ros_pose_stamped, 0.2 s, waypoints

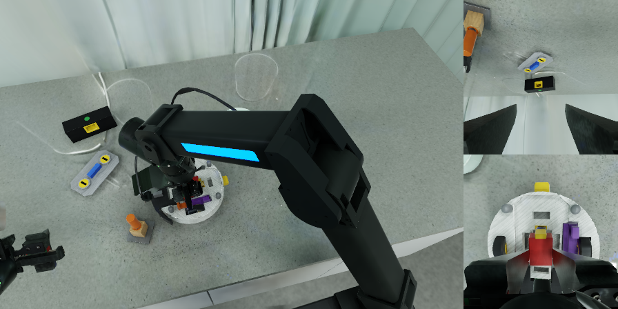R 335 23 103, 14 -11 -98, -99 -2 -13, 29. L 249 302 213, 71 -6 -70, 9 100 1, 54. Camera 28 15 713, 50 -15 -85, -26 -96 1
right_pose: {position: {x: 0.3353, y: 0.0230, z: 0.1031}, orientation: {x: -0.709, y: 0.699, z: -0.087, w: 0.008}}
right_gripper: {position: 0.0294}
left_pose: {position: {x: 0.2493, y: 0.3017, z: 0.2130}, orientation: {x: 0.045, y: 0.921, z: -0.015, w: 0.386}}
left_gripper: {position: 0.0542}

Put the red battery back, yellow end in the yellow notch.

right_pose: {position: {x: 0.3337, y: 0.0239, z: 0.0973}, orientation: {x: -0.718, y: 0.696, z: -0.015, w: 0.001}}
right_gripper: {position: 0.0000}
left_pose: {position: {x: 0.2493, y: 0.3018, z: 0.2131}, orientation: {x: 0.044, y: 0.921, z: -0.015, w: 0.386}}
left_gripper: {position: 0.0545}
